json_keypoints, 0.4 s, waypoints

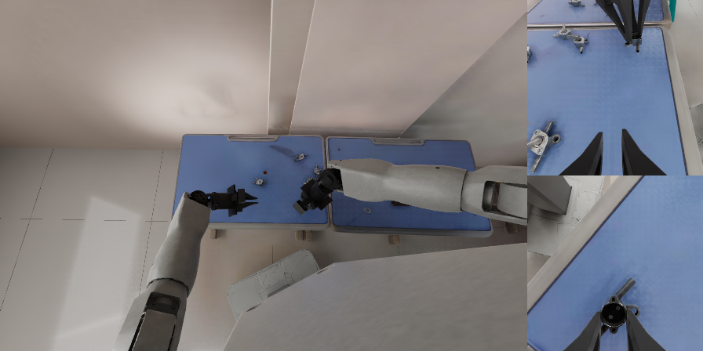R 313 -213 36, -8 34 -94, 97 24 0, 20. L 405 -46 59, -28 -85 -44, -93 35 -9, 15. Base. Head -26 70. Camera 180 29 975, 31 -15 -94, -43 -90 0
{"right": {"points": [323.2, -254.5, 148.5, 294.0, -218.3, 36.1, 332.7, -208.6, 36.3]}, "left": {"points": [438.7, 56.2, 112.4, 389.2, -40.1, 57.7, 421.4, -52.2, 60.7]}, "base": [0.0, 0.0, 0.000], "head": [-0.454, 1.226]}

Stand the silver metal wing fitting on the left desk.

{"right": {"points": [330.9, -252.6, 136.1, 305.2, -216.9, 23.3, 336.2, -207.8, 23.7]}, "left": {"points": [438.3, 56.2, 112.2, 388.9, -40.1, 57.5, 421.3, -52.0, 60.3]}, "base": [-0.9, -0.1, -0.001]}
